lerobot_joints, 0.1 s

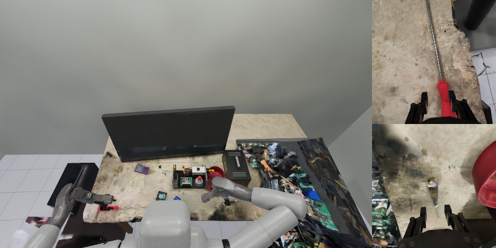R joints 123 60 -139 -129 1 56 75, 293 -320 67, 5 -34 -94, 99 13 1, 32. L joints -69 103 85 -103 -26 -15 -72, 280 400 63, 7 -48 -87, -99 9 -13, 37. Camera -82 -40 1149, 70 -2 -72, -2 -100 1
{"right_j1.pos": 122.9, "right_j2.pos": 59.9, "right_j3.pos": -138.8, "right_j4.pos": -128.7, "right_j5.pos": 0.7, "right_j6.pos": 56.3, "right_j7.pos": 74.8, "right_grip.pos": 44, "left_j1.pos": -69.4, "left_j2.pos": 103.3, "left_j3.pos": 85.2, "left_j4.pos": -102.7, "left_j5.pos": -26.3, "left_j6.pos": -14.7, "left_j7.pos": -71.8, "left_grip.pos": 51}

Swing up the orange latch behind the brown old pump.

{"right_j1.pos": 122.9, "right_j2.pos": 59.9, "right_j3.pos": -138.8, "right_j4.pos": -128.7, "right_j5.pos": 0.7, "right_j6.pos": 56.3, "right_j7.pos": 74.8, "right_grip.pos": 44, "left_j1.pos": -69.2, "left_j2.pos": 102.6, "left_j3.pos": 85.2, "left_j4.pos": -101.1, "left_j5.pos": -27.3, "left_j6.pos": -14.1, "left_j7.pos": -73.2, "left_grip.pos": 52}
